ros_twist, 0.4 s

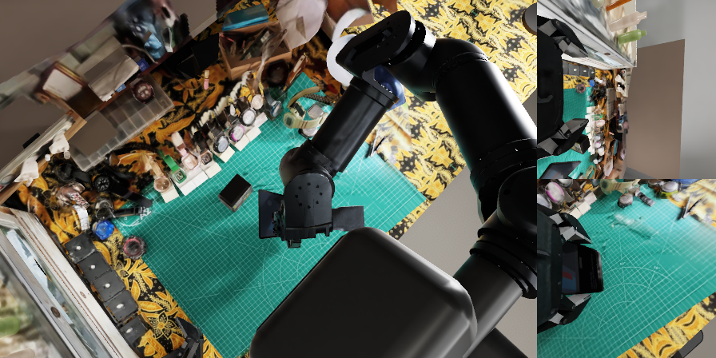R 223 -110 56, 19 -8 -98, -72 67 -20, 93. L 248 224 276, 94 -17 -28, -17 -98 1, 107. Camera 176 6 1048, 14 -14 -98, -72 -70 0

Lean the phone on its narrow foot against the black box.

right_twist: {linear: {x: 0.035, y: 0.037, z: 0.006}, angular: {x: 0.39, y: -0.48, z: -0.37}}
right_gripper: {position: 0.052}
left_twist: {linear: {x: 0.000, y: 0.000, z: 0.000}, angular: {x: 0.00, y: 0.00, z: 0.00}}
left_gripper: {position: 0.107}
